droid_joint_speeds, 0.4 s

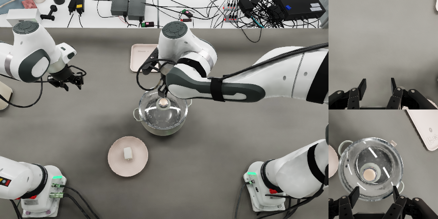R joints 30 6 24 -113 -5 119 0, 347 -59 285, 3 0 -100, 84 -55 3, 70. L joints -19 -21 -2 -147 -1 126 -28, 381 374 244, -1 0 -100, 12 -99 0, 54. Camera -77 -10 1032, 40 -3 -92, -2 -100 3

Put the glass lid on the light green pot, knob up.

[-0.07, -0.21, -0.05, 0.00, 0.09, -0.19, -0.16, 0.21, 0.00, 0.00, 0.00, 0.00, 0.00, 0.00, 0.00, 0.39]
